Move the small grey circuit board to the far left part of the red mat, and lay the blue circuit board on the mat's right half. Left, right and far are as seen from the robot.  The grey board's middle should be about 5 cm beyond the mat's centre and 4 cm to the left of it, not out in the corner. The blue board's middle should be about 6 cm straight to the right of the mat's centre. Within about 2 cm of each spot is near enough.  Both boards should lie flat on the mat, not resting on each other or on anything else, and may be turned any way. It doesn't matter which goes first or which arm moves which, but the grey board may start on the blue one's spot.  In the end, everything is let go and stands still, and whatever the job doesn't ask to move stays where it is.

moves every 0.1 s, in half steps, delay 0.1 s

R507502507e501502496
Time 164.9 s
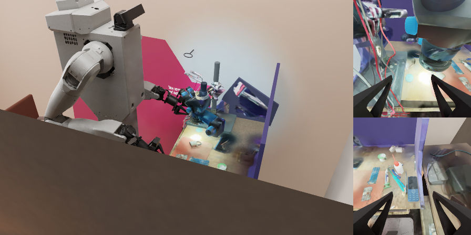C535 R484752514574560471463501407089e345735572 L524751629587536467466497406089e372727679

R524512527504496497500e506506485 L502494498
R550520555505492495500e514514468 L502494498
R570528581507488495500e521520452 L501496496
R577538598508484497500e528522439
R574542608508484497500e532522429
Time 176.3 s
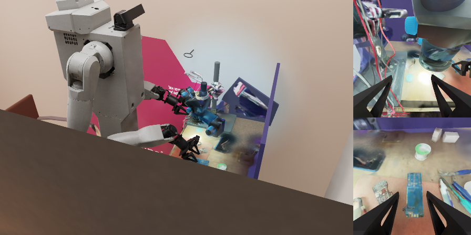C535 R532781555572568484474506404061e388749537 L524751629587536467466497406089e372727679

R510512497
R504510499
R502510500e497502510
R498512500e495502511
R496514501
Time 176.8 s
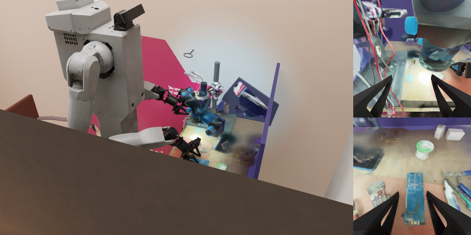C535 R534784554572567484474505404061e389749537 L524751629587536467466497406089e372727679

R494516503
R494514503
R494514503
R494512501
R494512503
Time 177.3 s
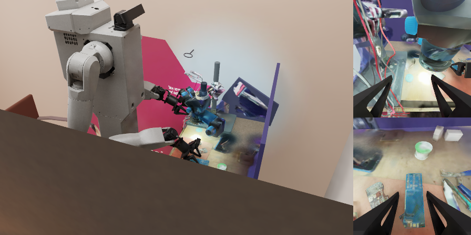C535 R534784554574566484473506404061e388749537 L524751629587536467466497406089e372727679

R494514503
R494512503
R494512501
R494512501
R494512503
R494512503
R494512501
R494512503
R494510503500500502463
R494512503500500502463
R495512505503498504477
R494510503501500504480
R494510503501500504480
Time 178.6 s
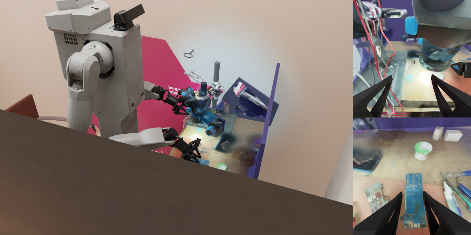C535 R534784554574565483473506404046e388749537 L524751629587536467466497406089e372727679

R494512503501500504480
R487496506501498504490
R481480507501496504490
R458472516502484502490
R445470514500478500490
R454476503498482498490
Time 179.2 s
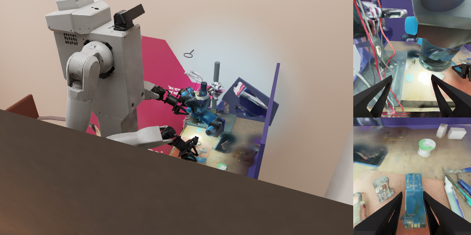C535 R527782558573568492482507402046e384748534 L524751629587536467466497406089e372727679

R464490501498486498490
R469494507500486498490
R469496511500488498490
R474496504498492498490e484484456
R486494500500494498490e493486463
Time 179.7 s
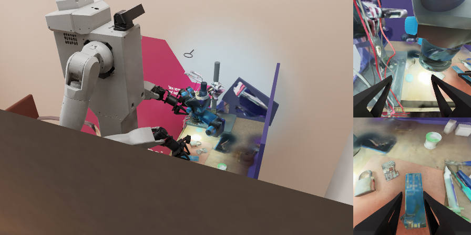C535 R518783560573569499493506400046e377744525 L524751629587536467466497406089e372727679

R494494499
R501496492
R500500500
R498500502
R496504501
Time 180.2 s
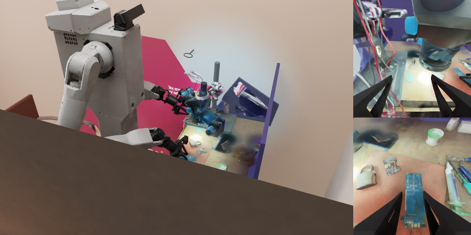C535 R517784560573568500494506400046e375743521 L524751629587536467466497406089e372727679

R496502501
hold
Re502496488
Re502496488
hold
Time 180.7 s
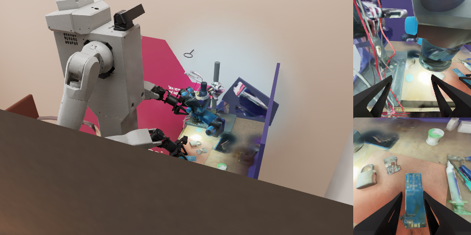C535 R516784560575567500494506400046e375742521 L524751629587536467466497406089e372727679

hold
hold
hold
R500500500498498500514
R500500500500498500514
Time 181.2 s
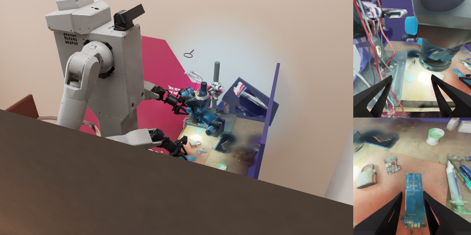C535 R516784560574567500494506400047e375742520 L524751629587536467466497406089e372727679

R500500500500500500512
R501500494
R501500494
R501500494
R501498494
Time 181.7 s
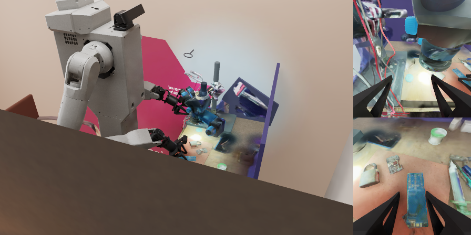C535 R516784561574567501495507400058e375742520 L524751629587536467466497406089e372727679

R501480494
R501462494
R498438486500500498525
R495418482501500496524
R490424473501500496520
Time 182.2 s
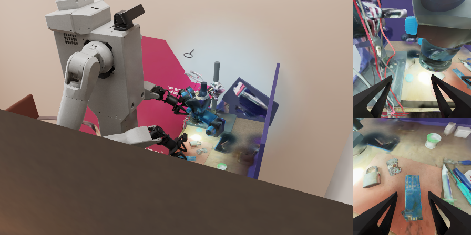C535 R515775558573568500495506400080e375741518 L524751629587536467466497406089e372727679

R488436473500500498509e492482459
R490466485500500500505e497486466
R499482494
R508488501
R507490503
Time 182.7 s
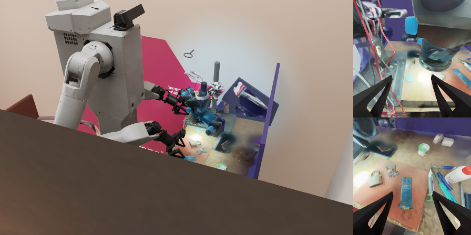C535 R513768553573568499494505400088e373739513 L524751629587536467466497406089e372727679

R505490503
R505490503
R505492503
R507492503
R505492503
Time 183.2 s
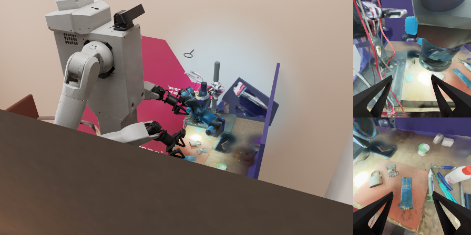C535 R513768553573568499494505400088e373739513 L524751629587536467466497406089e372727679

R504494501
R504494501
R504494501
R504494501
R504494501
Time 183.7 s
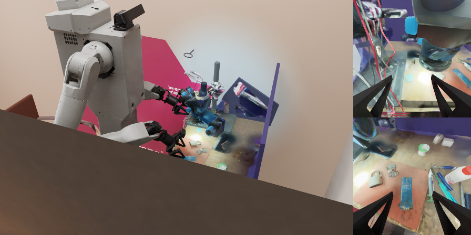C535 R513768554573568499494505400088e373739513 L524751629587536467466497406089e372727679

R504494501
R502496502
hold
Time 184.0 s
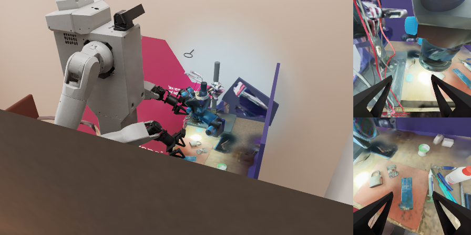C535 R513768554573568499494505400088e373739513 L524751629587536467466497406089e372727679

hold
hold
hold
hold
hold
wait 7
done
